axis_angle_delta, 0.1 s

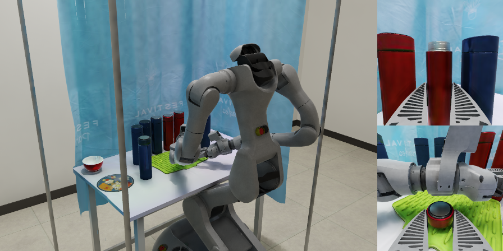R 407 -43 39, 76 53 -38, 57 -82 -1, 60. L 561 -194 111, 57 -82 -1, -82 -57 0, 57. Camera -1006 1162 897, 72 -61 -34, -65 -76 0

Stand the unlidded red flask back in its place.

right position: 0.3 0.1 -1.2; rotation: -0.43 -0.86 -0.26 0.5; gripper: 2.0
left position: 0.2 -0.2 -0.6; rotation: -0.47 -0.82 -0.33 0.4; gripper: 1.6
